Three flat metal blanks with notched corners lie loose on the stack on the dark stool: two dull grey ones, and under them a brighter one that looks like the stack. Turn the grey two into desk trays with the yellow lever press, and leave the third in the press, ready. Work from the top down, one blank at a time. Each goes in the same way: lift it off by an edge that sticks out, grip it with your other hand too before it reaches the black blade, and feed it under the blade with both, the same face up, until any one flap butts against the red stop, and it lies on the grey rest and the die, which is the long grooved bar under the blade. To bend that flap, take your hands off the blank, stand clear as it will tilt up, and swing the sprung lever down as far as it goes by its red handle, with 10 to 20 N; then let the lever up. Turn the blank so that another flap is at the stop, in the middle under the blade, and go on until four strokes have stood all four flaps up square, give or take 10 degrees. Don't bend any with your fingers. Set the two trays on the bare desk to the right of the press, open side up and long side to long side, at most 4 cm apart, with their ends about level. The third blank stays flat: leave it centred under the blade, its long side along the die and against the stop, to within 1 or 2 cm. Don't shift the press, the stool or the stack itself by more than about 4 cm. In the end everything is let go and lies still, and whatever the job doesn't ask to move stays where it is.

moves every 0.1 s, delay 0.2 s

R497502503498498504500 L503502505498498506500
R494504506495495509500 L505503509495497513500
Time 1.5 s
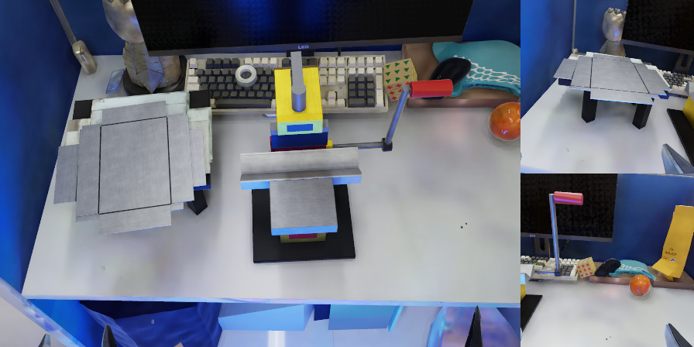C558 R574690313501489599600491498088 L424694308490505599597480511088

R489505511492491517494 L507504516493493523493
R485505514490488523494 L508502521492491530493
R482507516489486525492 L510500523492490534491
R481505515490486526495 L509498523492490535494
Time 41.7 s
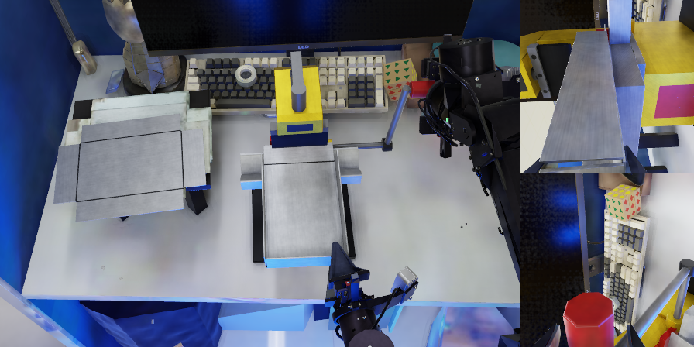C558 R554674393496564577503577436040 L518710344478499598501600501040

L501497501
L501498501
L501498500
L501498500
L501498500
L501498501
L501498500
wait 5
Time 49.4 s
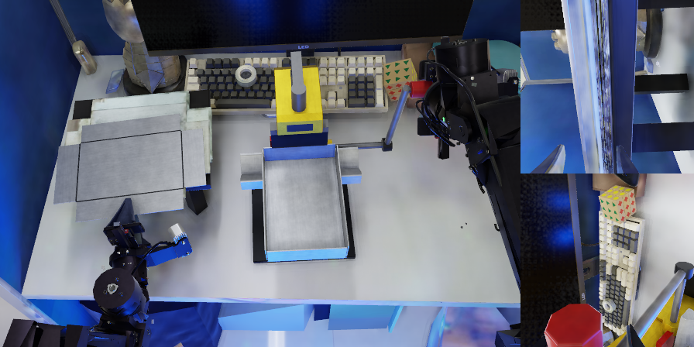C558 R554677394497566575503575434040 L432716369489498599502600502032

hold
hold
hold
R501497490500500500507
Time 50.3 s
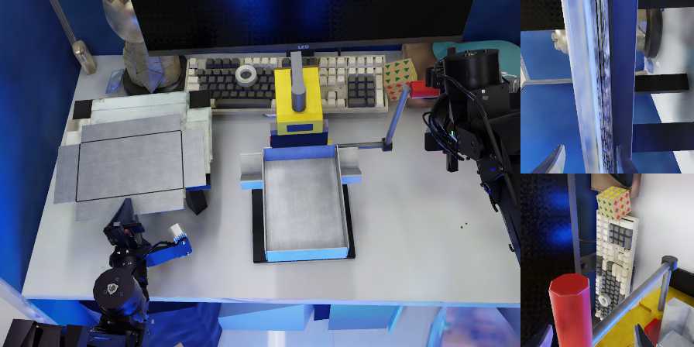C558 R555673386497566575505575435050 L432716369489498599502600502032

R469524481495468473500
R470525481494468472500
R471524479495468472500
R473524478495468472500
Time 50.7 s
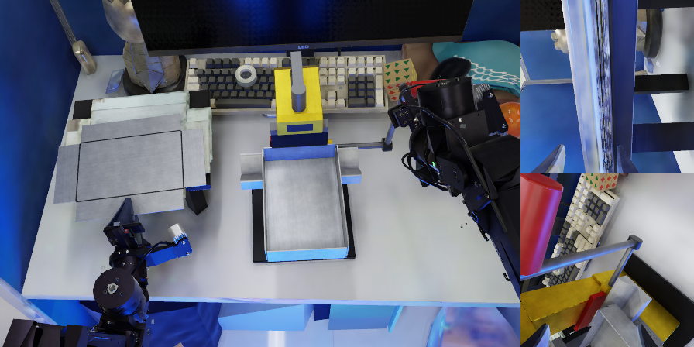C558 R544678374491572569550563441053 L432716369489498599502600502032

R473524479495468472500
R473524479494468471500
R473526479494468471500
R473530480493468471500
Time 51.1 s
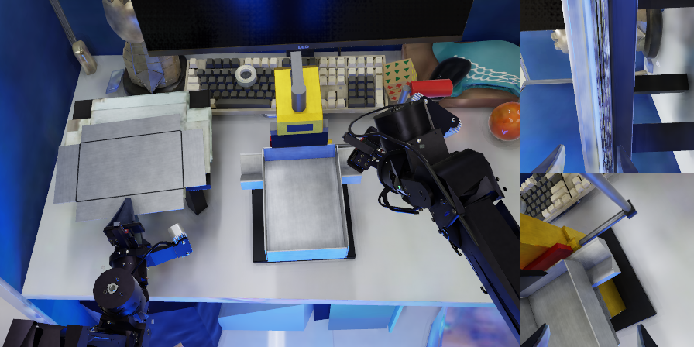C558 R534685366490578561586538466053 L432716369489498599502600502032

R479536490495476478488
R484543499496483484488
R489542509498491492484
R493538514500497496490
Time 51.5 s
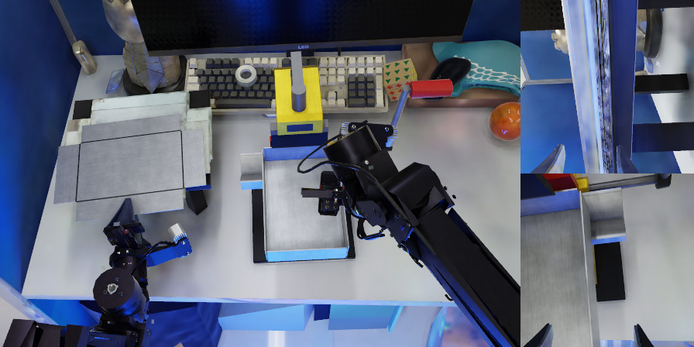C558 R524696360494585553600508498046 L432716369489498599502600502032

R495527512501499499492
R496519509
R498510505
R499507503
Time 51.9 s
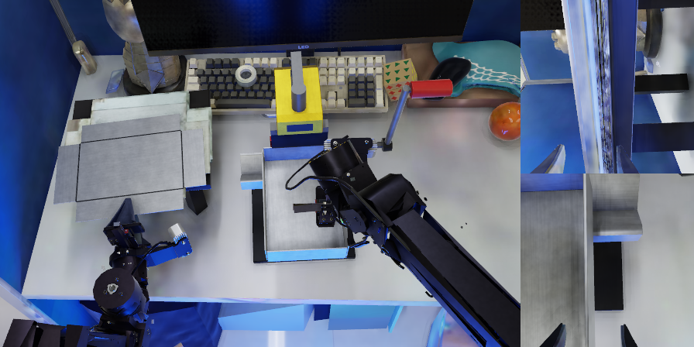C558 R522708363496585552600503503032 L432716369489498599502600502032

R499505501
R499505501
R500505501
R500505501
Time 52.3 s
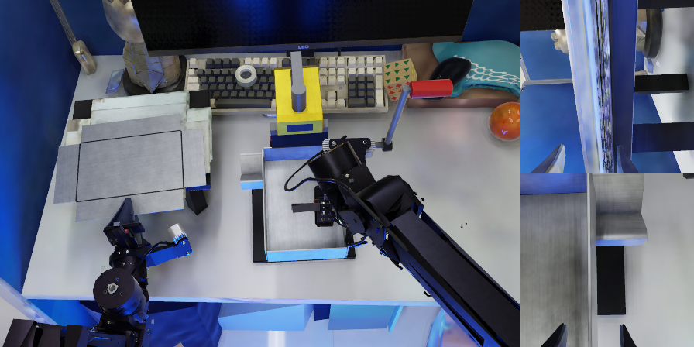C558 R522708364496585553600503503032 L432716369489498599502600502032

R500504500
R499502500
hold
hold
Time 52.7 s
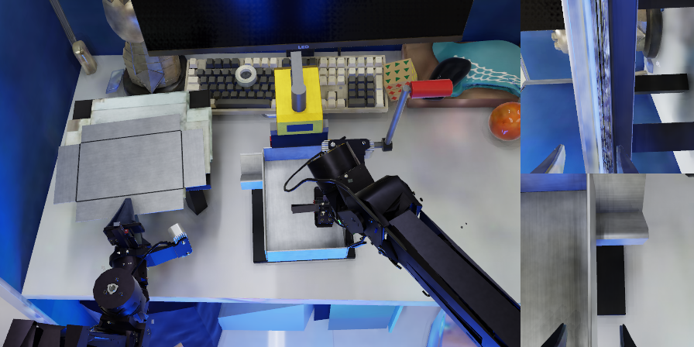C558 R521709364496585552600502504032 L432716369489498599502600502032

hold
hold
R500500500500500500469
R500500500500500500469
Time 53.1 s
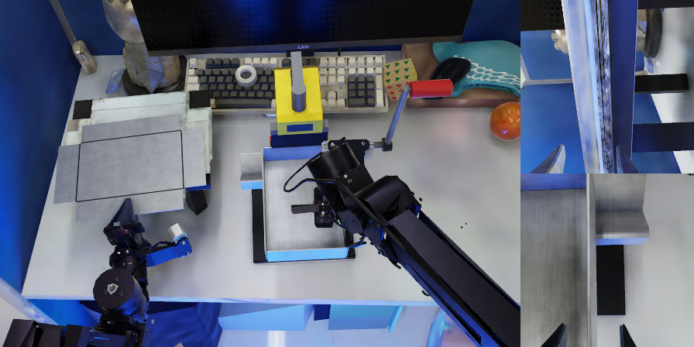C558 R521710364496585552600502504032 L432716369489498599502600502032

R503497491500500500483
R505493481
R522493471
R534494467500501501500
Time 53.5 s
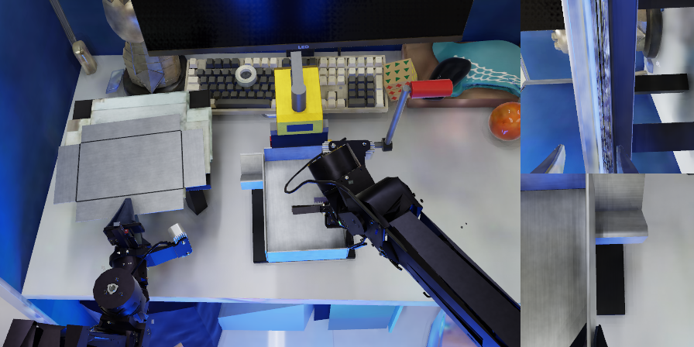C558 R522710364496585552600502504002 L432716369489498599502600502032

R549494480501502502499
R559495495502503502499
R563495503503503502499
R561495503503502502499
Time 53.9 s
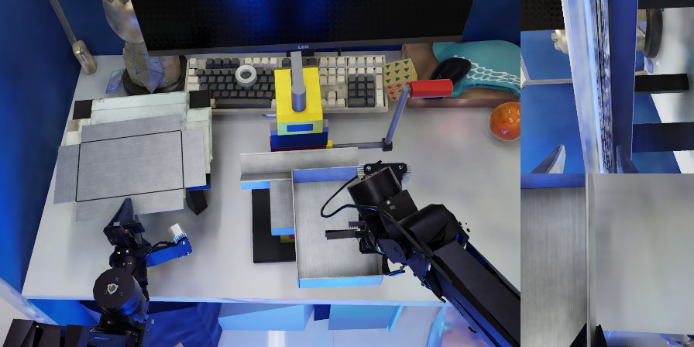C558 R534710352497587550600502503002 L432716369489498599502600502032

R554505505503500502499
R549515508503500502499
R530531514504499503499
R514540519505498503499
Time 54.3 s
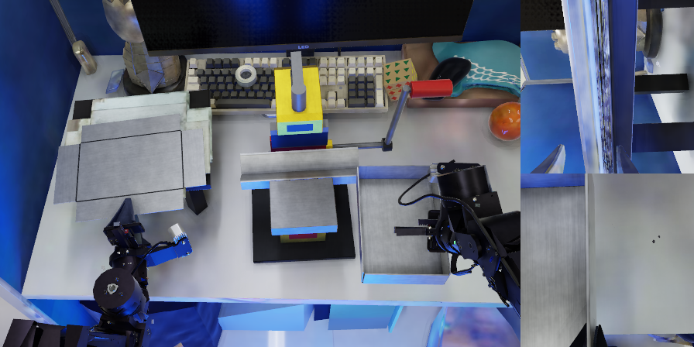C558 R562713353500587549600502496002 L432716369489498599502600502032

R500545522504497503499
R497543522504498503499
R497536523505499503499
R497532523506499503499
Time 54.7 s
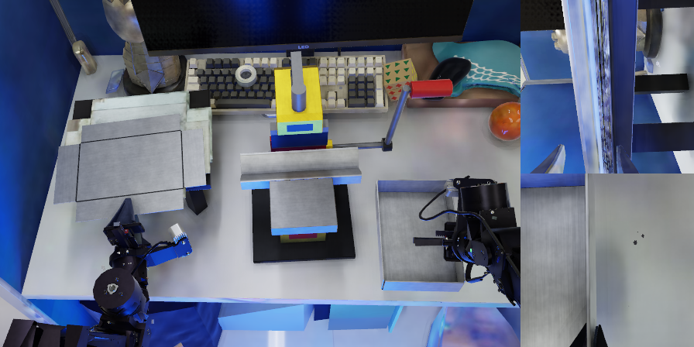C558 R570731357500588548600502496002 L432716369489498599502600502032

R496524520505499503499
R495518516505499503499
R495510512504499503499
R495505509504499503499
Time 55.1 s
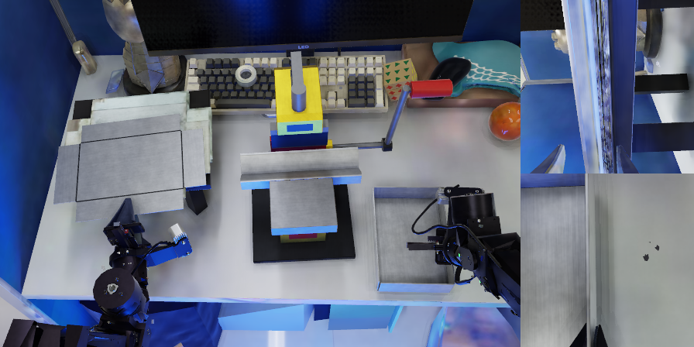C558 R570745361500587549600502496002 L432716369489498599502600502032

R496501506503499502499
R496501503502499502499
R496501501
R496501501
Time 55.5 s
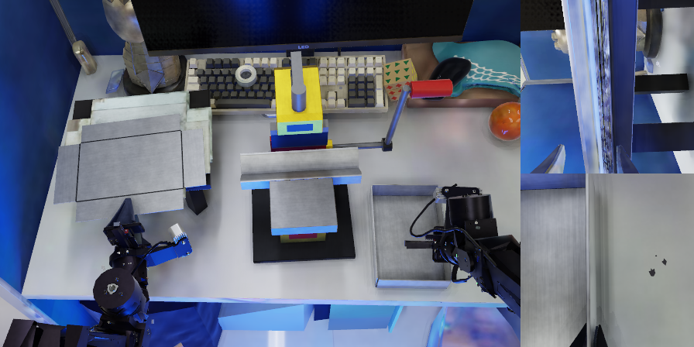C558 R570747364499586552600503497002 L432716369489498599502600502032

R496501501
R496501501
R497501500
R497501500
R497501500
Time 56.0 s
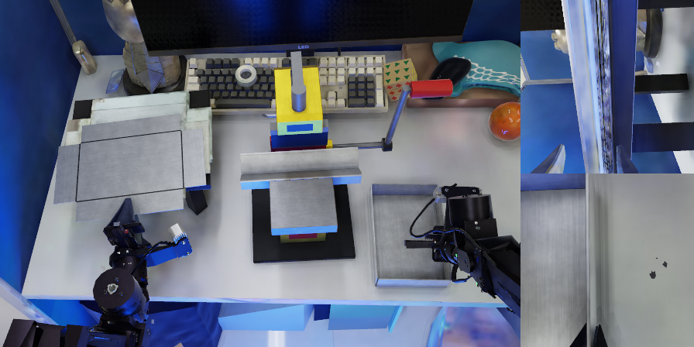C558 R570747364499585553600503497002 L432716369489498599502600502032

R498500499
R499500499
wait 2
R499501499500500501527 L500500500500500500468
R499501499500500501527 L500500500500500500468
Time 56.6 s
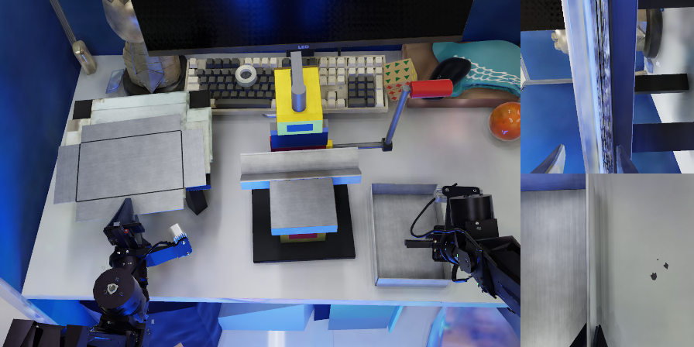C558 R570747365498585553600504497002 L432716369489498599502600502032

R501490498499500499519 L500491500500500500482
R505478497 L500481500
R505459493 L500465499
R505446490501501497500 L500450500
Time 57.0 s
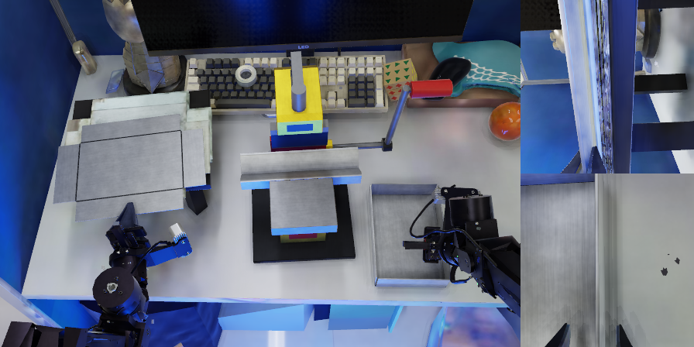C558 R568747364495586551600507498027 L432716369489500599502600500002

R505452490 L499448501505500500499
R505465491 L499456501505500500499
R505484493 L500475500503500500499
R505493496 L501485500503500500499
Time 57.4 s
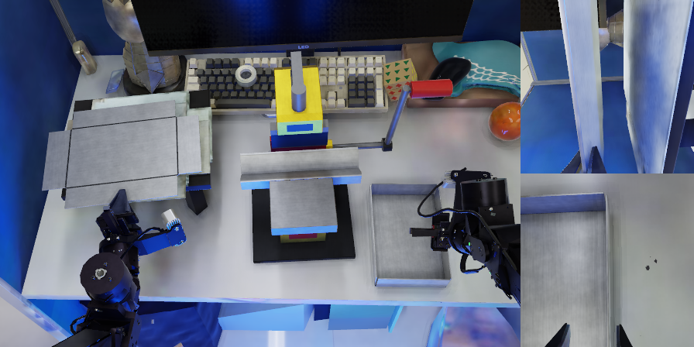C558 R568729362495585553600507498027 L432703369489502599502600499002

R504497499 L500486501505500500499
R504497500 L500484501506500500499
R504496500 L500483501506500500499
R503496500 L500483501506500500499
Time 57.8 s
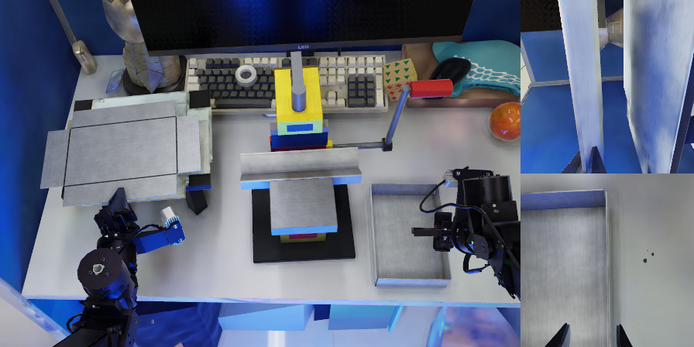C558 R568727360495586551600507498027 L432702369489504599501600496002

R502497500 L500485501506500499499
L500488500505500499499
L500494500
L500498500
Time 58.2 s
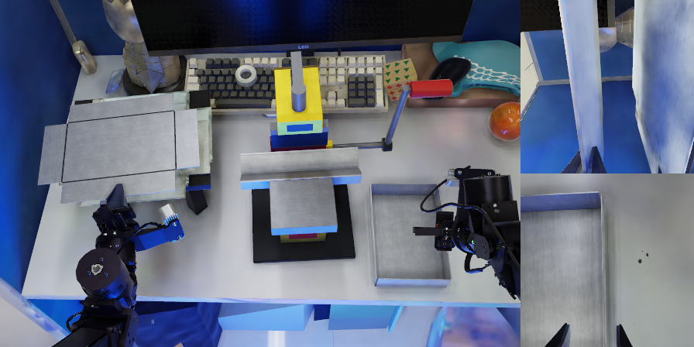C558 R569727360497585552600505497027 L432699369489500599501600500002

hold
hold
R497498498501500506500 L504501488
R494495495501500512500 L508503476
R488491490502500523505 L514507457499501500499
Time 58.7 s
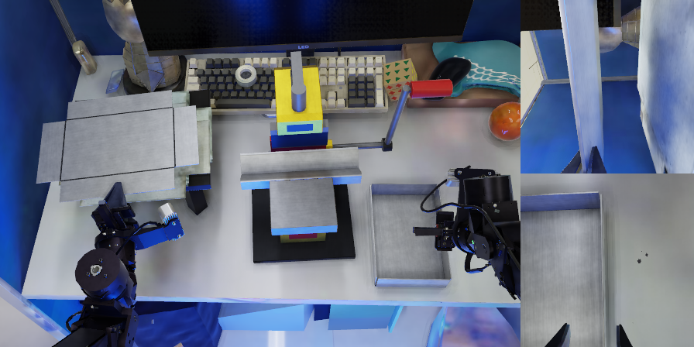C558 R569727360498585552600505497027 L432698369489499599501600501002

R484489487502501529505 L517509444
R481486486502501533507 L520510439499501500499
R479485486503500534500 L523510441
R479485486503500534505 L533510449499501501499
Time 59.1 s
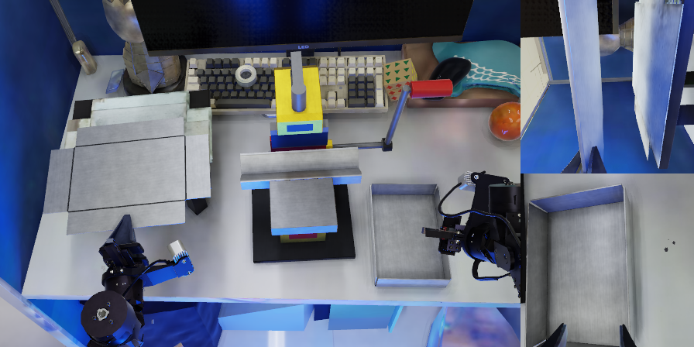C558 R567723357479582554596527497031 L437699354492499600502600502002

R479484486503500534500 L542510456
R480483487503500534505 L551509471497500501499
R481482487503499535500 L555506482
R481481486503499535506 L558504493498498501499
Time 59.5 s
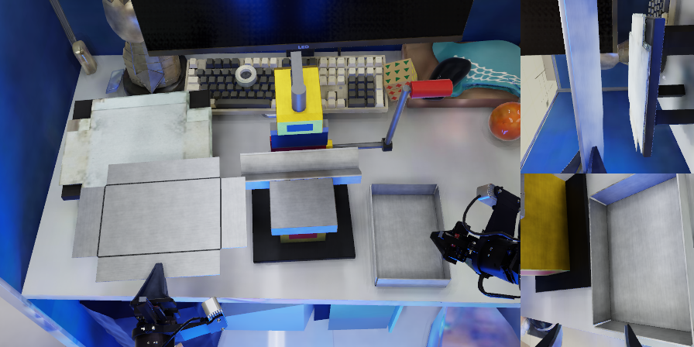C558 R560718350447563557574567496038 L455700333496497600503600503002

R482480486503499534500 L560503497
R482478486504500534505 L561503500499499502499
R483478486504500534500 L562503500
R481482490504500532505 L559510500498500503499
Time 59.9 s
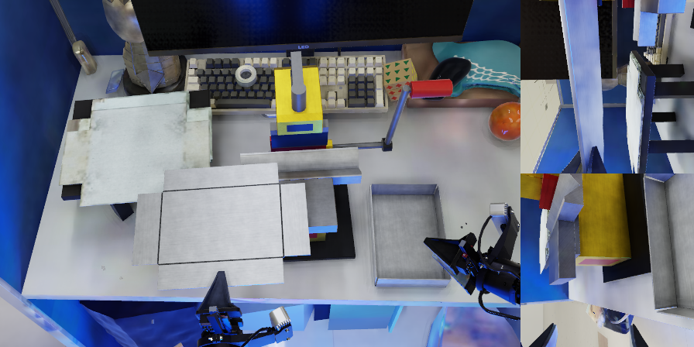C558 R554713345427534559540592496044 L479700331497497600504600503002

R479487493504500529500 L557517500498500503499
R477497503503499518500 L542530500498500504499
R478502512503500508500 L530539499498500504499
R480506517502501502494 L515534499498499504499
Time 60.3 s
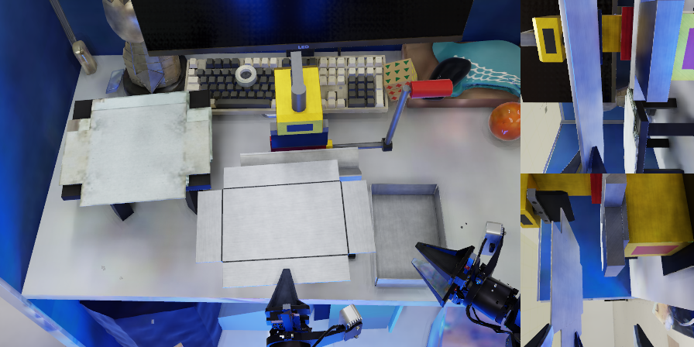C558 R546710342420505560505600498049 L502702331498497600505600503002

R481506516501501501494 L508525499499499504499
R483504515500501501485 L503513499
R484503513500501501488 L501509499499500503499
R489503509500500500489 L500507499498500504499
